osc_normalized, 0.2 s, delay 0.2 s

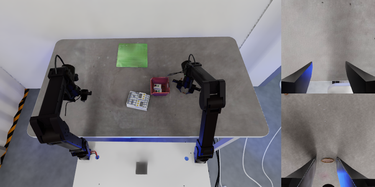R 395 -258 12, -1 -1 -100, -40 -91 1, 31. L 249 342 149, 0 0 -100, 1 -100 0, 51. Camera -158 -19 968, 49 3 -87, 3 -100 -2

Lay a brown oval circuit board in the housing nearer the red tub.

[0.006, 0.012, 0.046, 0.007, -0.011, -0.003, 0.67, 0.000, 0.000, 0.000, 0.000, 0.000, 0.000, -0.11]
